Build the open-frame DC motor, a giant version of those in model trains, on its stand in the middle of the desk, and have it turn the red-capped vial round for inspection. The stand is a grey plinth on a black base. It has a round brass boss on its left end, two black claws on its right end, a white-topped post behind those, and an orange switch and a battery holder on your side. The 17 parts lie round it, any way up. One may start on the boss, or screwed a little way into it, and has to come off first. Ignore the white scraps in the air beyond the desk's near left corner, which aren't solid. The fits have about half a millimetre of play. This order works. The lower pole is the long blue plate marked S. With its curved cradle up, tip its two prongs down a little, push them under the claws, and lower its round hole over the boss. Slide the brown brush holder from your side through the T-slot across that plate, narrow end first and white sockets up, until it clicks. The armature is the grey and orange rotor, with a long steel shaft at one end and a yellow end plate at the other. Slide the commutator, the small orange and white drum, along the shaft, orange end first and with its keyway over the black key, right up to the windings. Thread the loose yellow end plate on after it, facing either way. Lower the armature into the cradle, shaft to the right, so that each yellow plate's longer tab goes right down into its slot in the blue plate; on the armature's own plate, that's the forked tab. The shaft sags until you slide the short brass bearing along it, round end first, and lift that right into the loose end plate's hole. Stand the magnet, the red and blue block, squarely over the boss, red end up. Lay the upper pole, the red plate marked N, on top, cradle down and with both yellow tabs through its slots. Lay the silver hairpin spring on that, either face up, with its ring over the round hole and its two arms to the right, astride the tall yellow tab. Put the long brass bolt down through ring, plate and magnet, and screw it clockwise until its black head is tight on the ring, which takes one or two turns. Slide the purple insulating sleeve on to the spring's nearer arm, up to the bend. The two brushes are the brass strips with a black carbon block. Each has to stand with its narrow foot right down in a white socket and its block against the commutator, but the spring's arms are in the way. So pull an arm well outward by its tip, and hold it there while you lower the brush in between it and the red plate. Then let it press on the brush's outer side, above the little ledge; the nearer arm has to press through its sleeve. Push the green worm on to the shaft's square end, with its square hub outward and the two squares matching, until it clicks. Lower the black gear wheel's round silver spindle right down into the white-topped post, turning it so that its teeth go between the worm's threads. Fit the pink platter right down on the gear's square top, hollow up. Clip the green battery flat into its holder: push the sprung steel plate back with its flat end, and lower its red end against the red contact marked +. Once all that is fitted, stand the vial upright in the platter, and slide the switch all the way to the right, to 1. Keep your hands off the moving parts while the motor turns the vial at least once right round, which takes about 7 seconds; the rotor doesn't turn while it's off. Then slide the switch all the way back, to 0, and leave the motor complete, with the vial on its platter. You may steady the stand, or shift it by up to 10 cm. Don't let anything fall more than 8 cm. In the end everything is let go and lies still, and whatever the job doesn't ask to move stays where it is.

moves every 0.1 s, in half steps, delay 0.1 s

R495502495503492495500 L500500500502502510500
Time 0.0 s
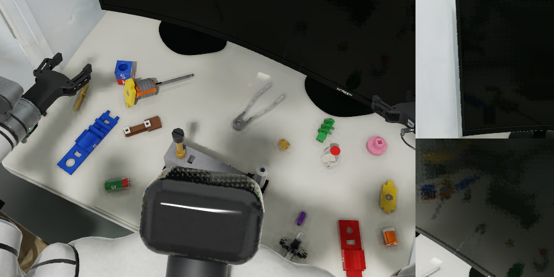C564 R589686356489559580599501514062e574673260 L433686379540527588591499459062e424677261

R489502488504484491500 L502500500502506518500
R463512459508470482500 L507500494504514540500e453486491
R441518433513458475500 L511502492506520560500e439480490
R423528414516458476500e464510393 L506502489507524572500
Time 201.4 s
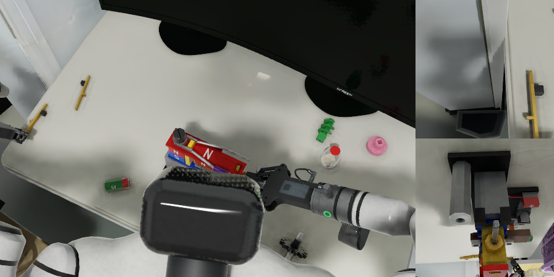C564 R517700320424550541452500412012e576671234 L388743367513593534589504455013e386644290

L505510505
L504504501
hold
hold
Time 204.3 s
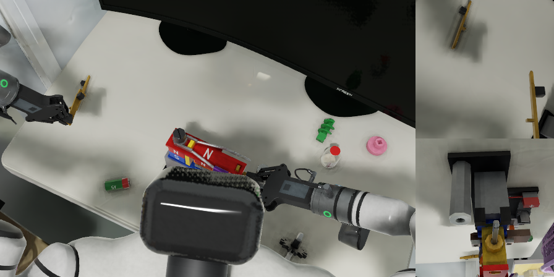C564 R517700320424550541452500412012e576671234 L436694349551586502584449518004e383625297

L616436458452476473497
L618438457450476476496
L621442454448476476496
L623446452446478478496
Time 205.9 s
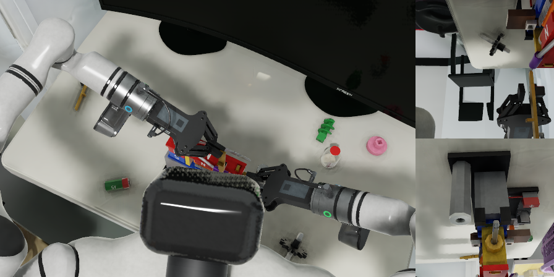C564 R517700320424550541452500412012e576671235 L507678323582536456547500588004e411647316

R491506504
R482512510
R476512513
R478512513
R480512510e506500507
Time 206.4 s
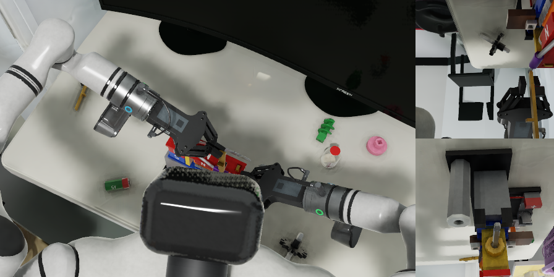C564 R514703321424550541452499412012e574672236 L507678323582535456547500588004e411647316

R480510510e509498506
R483506497
R483502485
R482500481
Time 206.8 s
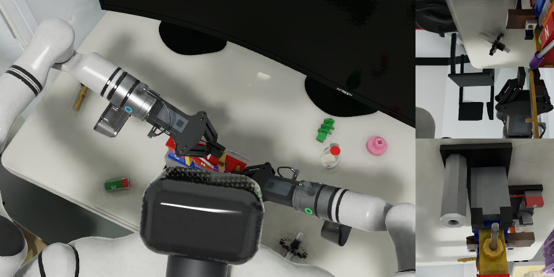C564 R510704321424550541452500412012e574672235 L507678323582535456547500588004e411647316

R484500483
R485500487e509492486
R491500494e517490492
R496500493
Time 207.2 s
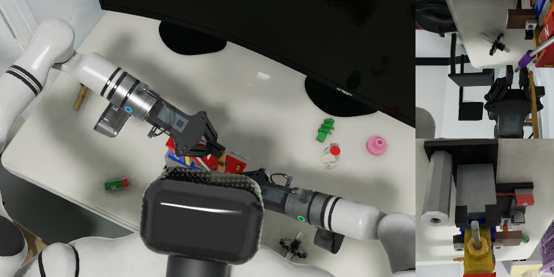C564 R507704319424550541452500412012e574671232 L507678323582535456547500588004e411647316

R492500491
R490500490
R488500492
R490500492
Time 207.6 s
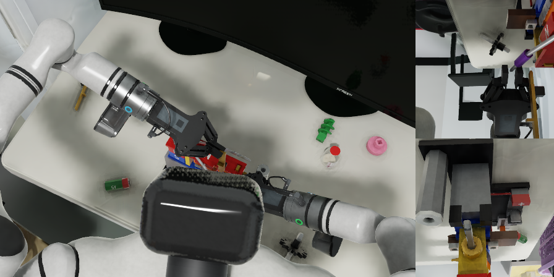C564 R506704317424550541452500412012e574670231 L507678323582535456547500588004e411647316

R493500495e509494496
R496500499e512494500
hold
hold
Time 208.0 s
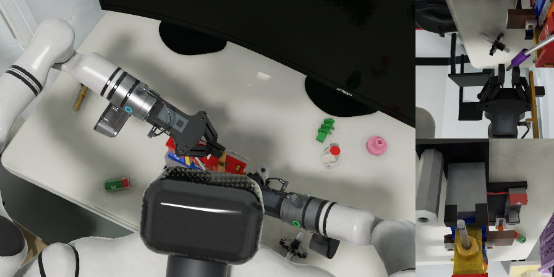C564 R505704317424550542452500412012e575670230 L507678323582535456547500588004e411647316

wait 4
L500518500
L500534500500500502497
L498546498
L500542500498502502497
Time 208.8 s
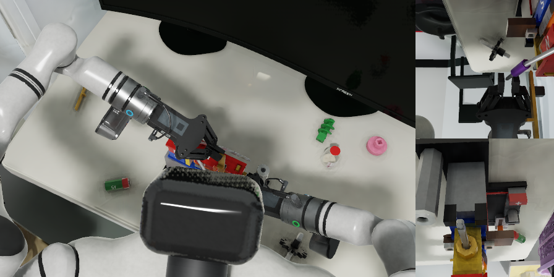C564 R505704317424550541452500412012e575670230 L507683324582536456548499588004e412649316

L500528498
L504520497
L502522500
L500518500
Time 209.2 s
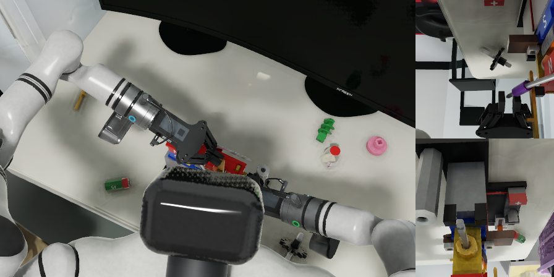C564 R505704317424550541452500412012e575670230 L506689324582536455548501588004e414650316

L500514500
L500516500
L502516498
L502512500
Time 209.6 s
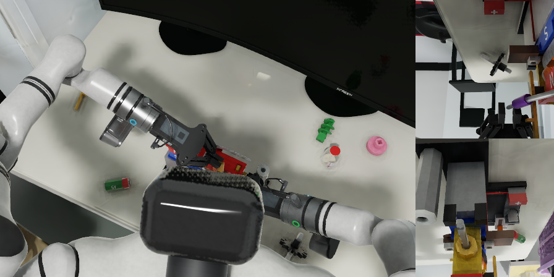C564 R505704317424550541452500412012e575670230 L506692324582536455548501588004e416651316

L503510505
L506508509
L506506507
L502502502
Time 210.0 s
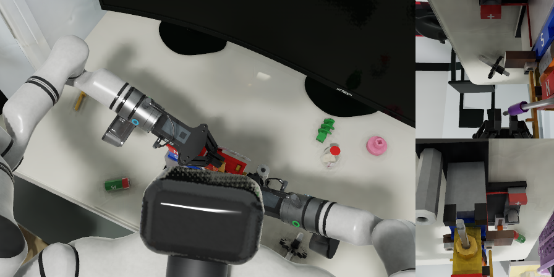C564 R505704317424550541452500412012e575670230 L507693325582536455548501588004e418651316

hold
hold
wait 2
L500504500
L500508500500502498497
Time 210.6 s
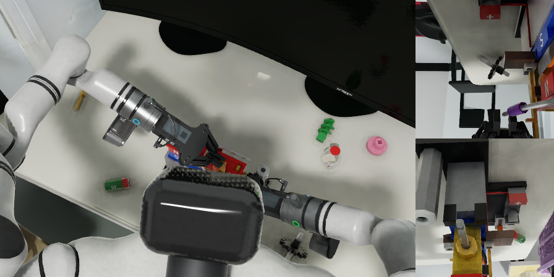C564 R505704317424550541452500412012e575670230 L507694325581536455548501588004e419651317

L500510498
L502510498
L500512498
L500512498
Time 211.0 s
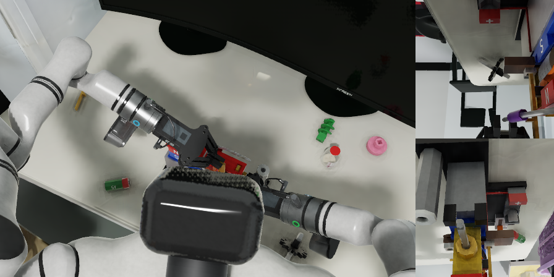C564 R505704317424550541452500412012e575670230 L507696325581536454549500587004e420652317

L500512500
L500514500
L502510498
L502506500
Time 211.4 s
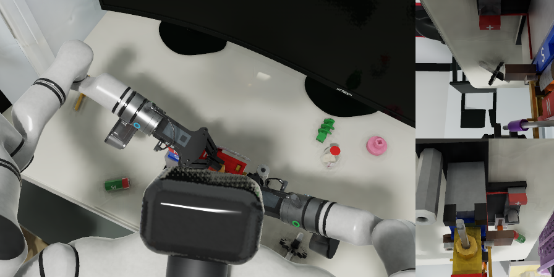C564 R505704317424550541452500412012e575670230 L507698325581536454549501587004e421652317

hold
hold
hold
hold
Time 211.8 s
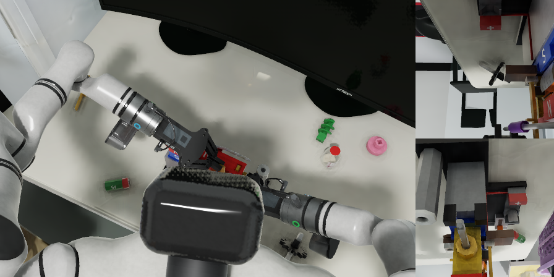C564 R505704317424550541452500412012e575670231 L507698325581535454549501587004e422652317

R507500505
R514500509
R517500513
R514500509
R512502508
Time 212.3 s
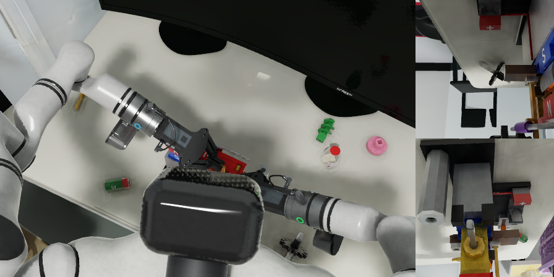C564 R507704319424550541452499412012e577670232 L507698325581535454549501587004e422652317

R510502510
R510502510
R512502510
R509502506
